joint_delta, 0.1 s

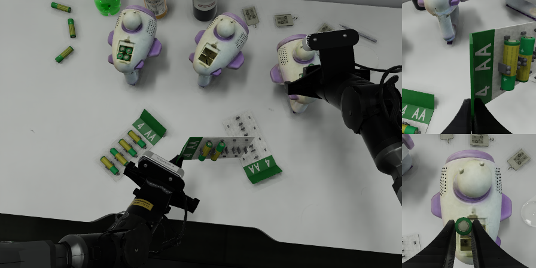R joints 15 97 -67 1 30 -6, 423 -204 186, 57 18 -81, 29 -96 -1, 13. L joints -75 96 -35 -86 -44 51, 230 32 129, 76 -25 -60, -38 -92 -9, 1. Camera 101 -30 863, 25 3 -97, 12 -99 0

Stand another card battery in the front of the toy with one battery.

R501514517500484500493 L500500500500500500499
